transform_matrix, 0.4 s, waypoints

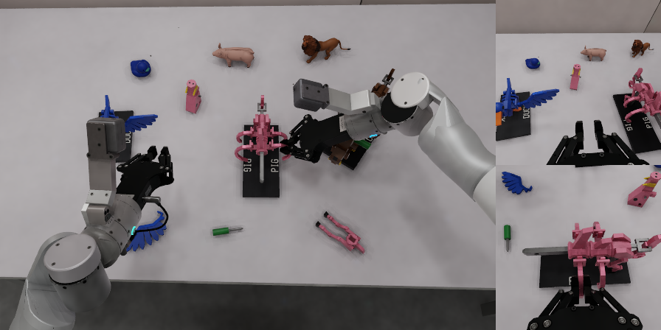R 532 -79 86, 3 76 -65, 100 -4 0, 6. L 484 141 176, 85 -23 -48, -16 -97 17, 15. Camera 156 -5 848, 41 0 -91, -3 -100 -1
right matrix: 0.029 0.999 0.033 0.532 0.648 -0.044 0.761 -0.079 0.761 -0.001 -0.648 0.086; gripper: 0.006
left matrix: 0.508 -0.161 0.846 0.484 0.068 -0.972 -0.225 0.141 0.859 0.172 -0.483 0.176; gripper: 0.015

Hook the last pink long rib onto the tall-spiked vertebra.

right matrix: 0.031 0.999 0.034 0.532 0.647 -0.046 0.761 -0.079 0.762 -0.002 -0.648 0.086; gripper: 0.018
left matrix: 0.502 -0.153 0.851 0.483 0.081 -0.971 -0.223 0.141 0.861 0.181 -0.475 0.176
